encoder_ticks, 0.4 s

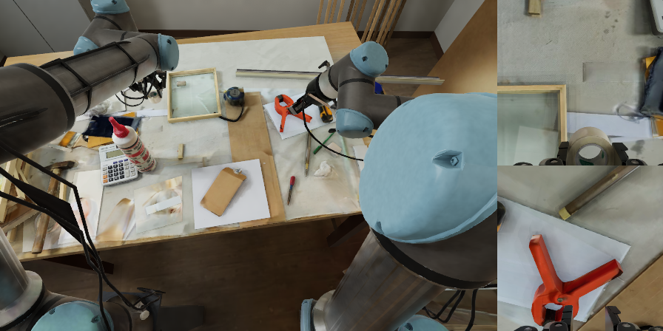R joints 84 -69 113 -150 -66 -48, 624 -129 104, 31 38 -87, -72 69 5, 32. L joints 82 -58 86 -118 -90 -17, 681 343 89, 0 0 -100, -16 99 0, 42. Camera 65 -13 766, 46 3 -89, 4 -100 -2
3001,1258,3330,339,1300,1505,32,2978,1385,3031,703,1023,1856,42

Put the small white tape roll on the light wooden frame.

3001,1258,3330,339,1300,1505,32,2908,1426,3030,663,1023,1769,2
